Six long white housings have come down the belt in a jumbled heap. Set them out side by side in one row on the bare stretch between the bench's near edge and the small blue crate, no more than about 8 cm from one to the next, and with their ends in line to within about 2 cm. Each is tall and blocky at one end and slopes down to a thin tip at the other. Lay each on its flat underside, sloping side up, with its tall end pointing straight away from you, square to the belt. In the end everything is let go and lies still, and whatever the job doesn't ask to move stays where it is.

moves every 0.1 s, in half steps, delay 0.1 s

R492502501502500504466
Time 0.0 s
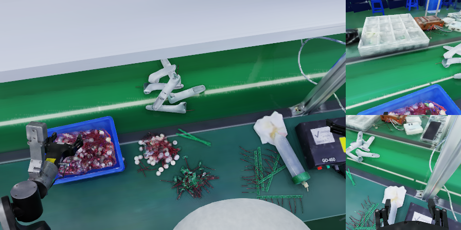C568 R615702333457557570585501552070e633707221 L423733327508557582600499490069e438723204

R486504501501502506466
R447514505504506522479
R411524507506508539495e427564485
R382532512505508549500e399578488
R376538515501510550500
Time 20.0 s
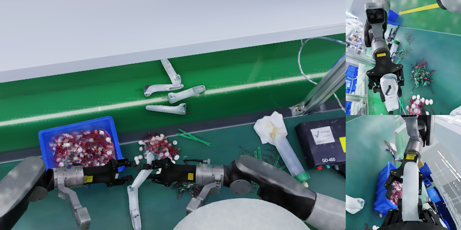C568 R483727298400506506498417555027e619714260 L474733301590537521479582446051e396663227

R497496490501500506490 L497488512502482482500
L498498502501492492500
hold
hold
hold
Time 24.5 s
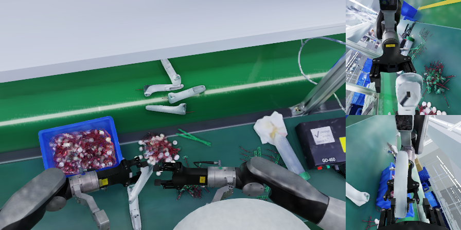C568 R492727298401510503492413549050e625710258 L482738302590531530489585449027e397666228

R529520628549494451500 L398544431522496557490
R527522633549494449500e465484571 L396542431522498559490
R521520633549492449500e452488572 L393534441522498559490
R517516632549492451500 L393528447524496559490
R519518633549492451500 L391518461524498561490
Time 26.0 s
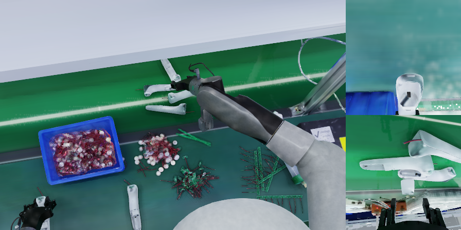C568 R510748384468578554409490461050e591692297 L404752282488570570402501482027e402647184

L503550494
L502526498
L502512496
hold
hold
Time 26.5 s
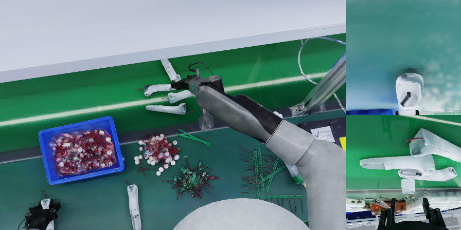C568 R510748384468577555409491460050e591691297 L403763281487570570401499483026e399652191

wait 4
L500498500
L500494500
L501484494500498504490
L499476488501498508490
L501488488501500506490
L501502488500500504490
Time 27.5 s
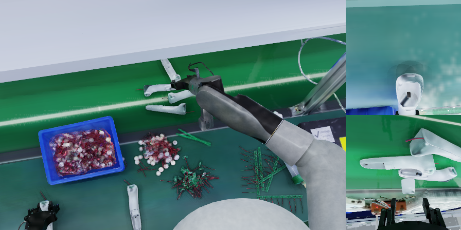C568 R510748385468577555409491460050e591691297 L403760279484570570402496482026e399650189

L503506492
L504504498
hold
hold
hold
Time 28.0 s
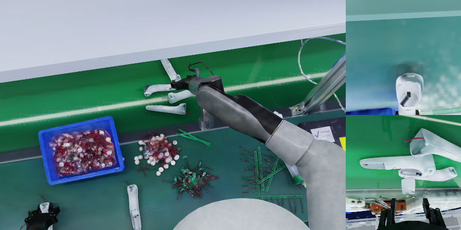C568 R510748385468577555409491460050e591691297 L404761278484570570402494482026e399650189

hold
R500502502
R498506504 L500502500
R490522515 L498504504
R485536527 L497504506
R483544530 L499506510
R483544532500502498500 L499506512
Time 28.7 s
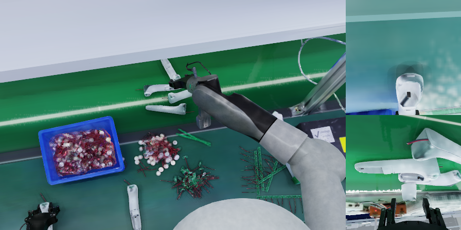C568 R508752388468577555409491460050e587691298 L403762278483570569402494482026e399651190

R486534523 L499506512
R488522515 L499504510
R495510510 L499502506
R498502504 L500500504
hold
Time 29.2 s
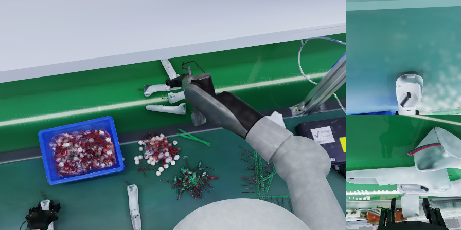C568 R505760393469578555408492461050e577691299 L403763281483570570402494482027e398652192

hold
hold
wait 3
R500500500500500500460 L502500500500500500521
R500500500500500500460 L502500500500500500521
R500500500500500500462 L500500500500500500518
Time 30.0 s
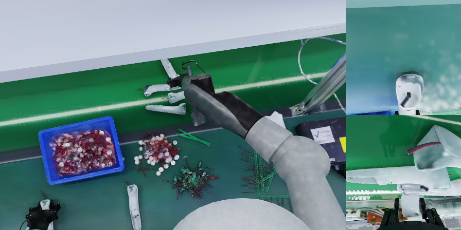C568 R505760393469578555408492461032e577691299 L403763281483570570402494482035e398652192

R500500500500500500474 L500500500500500500505
R500500500500500500474
R500500500500500500474
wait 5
R500496498 L500494498
R502490496 L500488496
R510466485 L503464488
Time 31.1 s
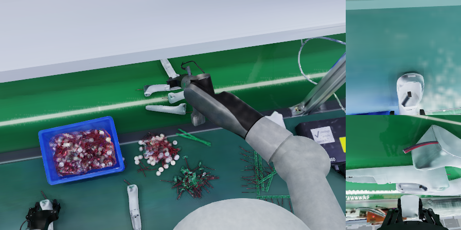C568 R505759393469577555409492460027e578691299 L403763280484570569402494482047e399652191

R517442476 L508440481
R511436453502484500490 L528438499502504496500
R505440432504470498490 L548446521501510492500
R498456403508450497490 L579460552499520488500
R486468382511432495490 L597470574501526486500e482516536
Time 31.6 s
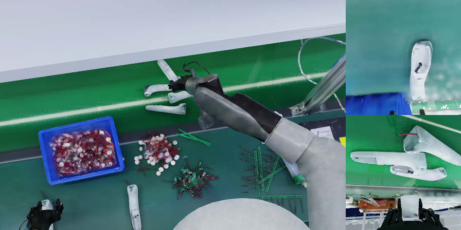C568 R506746383464577553413493450027e591689299 L409752280489571569401498486047e403646183

R491478374513426493490 L610470582501530486500e477524552
R489472376515424493490 L615470572497532488500
R489474374513424493490 L618462568497534490500
R487470376513426493490 L618454568499536492500
R484470378515426493490 L618448560498540496500
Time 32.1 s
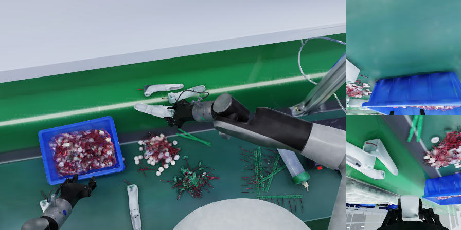C568 R499739349438574525466504406027e610679296 L436745297515573566401509512047e398653194

R483470376515424495490 L621446555498542498500
R484472384513428495490 L622442545498546504500
R485474392513434495490 L623442535497552510500
R485480426508456497490 L616444522494558521500
R490488459504476498490 L608448509493560531500
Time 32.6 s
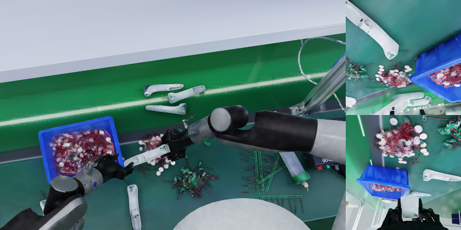C568 R494732315437577488536516408027e611667298 L470732308538579547416508554047e396662218

R496496483502490498490e489468507 L580454500494558540500e532516636
R499500494e491466505 L553466491493554548500e543470633
L525474489493540546500
L499480490497532548500
L488486499501518532500
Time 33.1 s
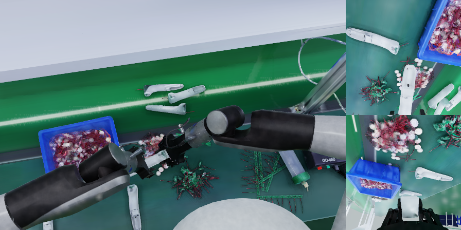C568 R494731312439578485543516411027e609661300 L484724304521595524450489586047e404656248

Re496480502 L489488505504508517500
Re496480502 L494498499501502506500e510470503
Le506480501
hold
hold
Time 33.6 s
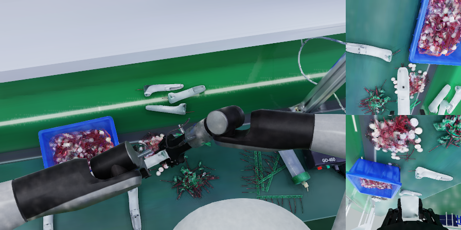C568 R494731311439578485543516411027e608659300 L482723304511596524457483588047e408643254

hold
L502506500
L504510500
L508536501e513488513
L510558503498500500500e520488524
L503558506
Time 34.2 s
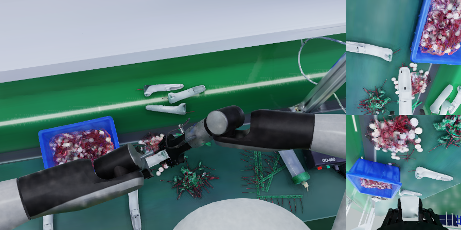C568 R494731311439578485543516411027e608659300 L484728305512596524457483589047e410642255

L503550508
L504530504
L500514500e515472508
L500504502e512468503
L496498504
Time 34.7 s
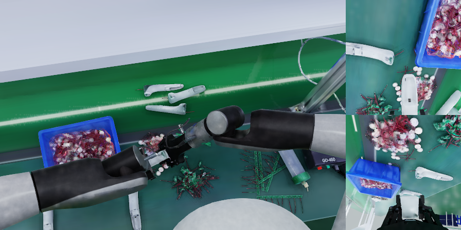C568 R494731311439578485543516411027e608659300 L485736306512597523457484589047e413641260

hold
hold
L500500502500500500460
L500500502500500500460
L500500500500500500466
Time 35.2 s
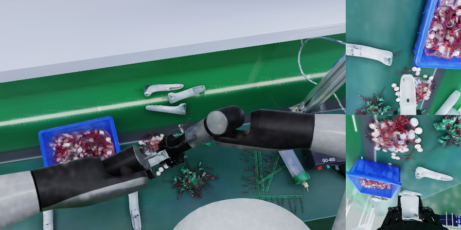C568 R494731311439578485543516411027e608659300 L485736306511597524457483589031e414639260

L500500500498500498474
L500500500498500498474
L500500500500500500474
hold
hold
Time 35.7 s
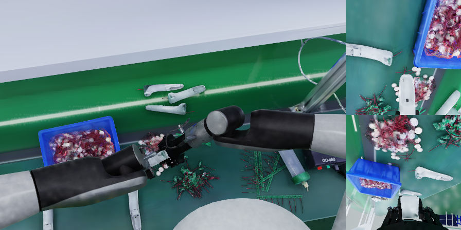C568 R494731311439578485543516411027e608659300 L485736306511597523457484589027e414639260

hold
hold
R500498500500500500520
R500498500500500500520
R500500500500500500517
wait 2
